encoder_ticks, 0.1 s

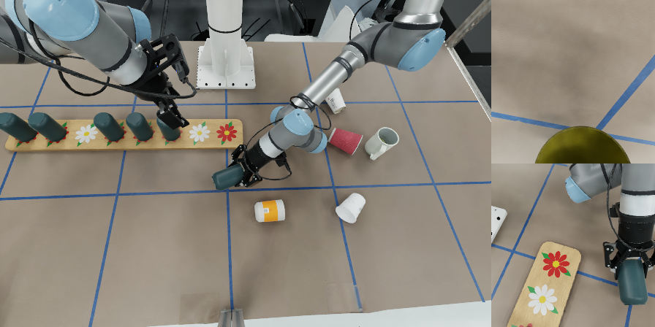R joints 53 -47 107 -105 142 -50, 485 -117 328, -14 33 -93, 96 29 -4, 88. L joints -37 -136 -59 -160 -112 -191, 567 13 61, 22 -62 -75, 94 33 1, 69. Camera 856 3 810, -41 7 -91, 6 100 5
2651,1513,3261,857,3665,1482,88,1631,498,1375,226,769,-128,69

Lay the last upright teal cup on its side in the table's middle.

2651,1513,3261,857,3665,1482,87,1634,494,1393,214,772,-128,28
